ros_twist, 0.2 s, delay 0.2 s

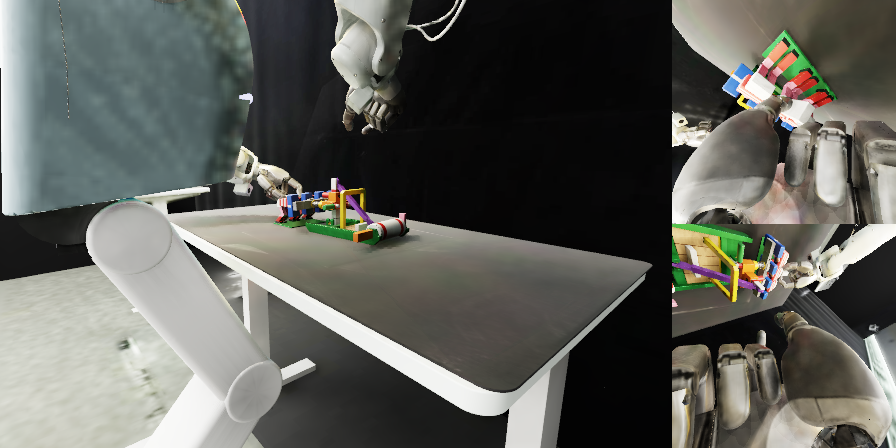R 425 -88 260, 8 73 -68, -96 24 15, 28, tips -37 -77 202, -33 -110 201, -18 -75 101, 2 -78 93, 20 -85 82. L 445 220 65, 7 -65 -75, 99 12 -1, 13, tips -42 89 192, -42 110 193, -21 77 100, 0 79 94, 18 86 83. Camera -139 -683 200, 63 75 -19, 77 -64 0

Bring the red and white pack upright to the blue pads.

right_twist: {linear: {x: 0.000, y: 0.000, z: 0.000}, angular: {x: 0.00, y: 0.00, z: 0.00}}
right_gripper: {position: 0.030}
right_thumb: {thumb_x: 0.000, thumb_y: 0.000, thumb_z: 0.000}
right_index: {index_x: 0.000, index_y: 0.000, index_z: 0.000}
right_middle: {middle_x: 0.000, middle_y: 0.000, middle_z: 0.000}
right_ring: {ring_x: 0.000, ring_y: 0.000, ring_z: 0.000}
right_little: {little_x: 0.000, little_y: 0.000, little_z: 0.000}
left_twist: {linear: {x: 0.003, y: -0.014, z: -0.003}, angular: {x: 0.00, y: 0.00, z: 0.00}}
left_gripper: {position: 0.000}
left_thumb: {thumb_x: 0.000, thumb_y: 0.000, thumb_z: 0.000}
left_index: {index_x: 0.000, index_y: 0.000, index_z: 0.000}
left_middle: {middle_x: 0.000, middle_y: 0.000, middle_z: 0.000}
left_ring: {ring_x: 0.000, ring_y: 0.000, ring_z: 0.000}
left_little: {little_x: 0.000, little_y: 0.000, little_z: 0.000}
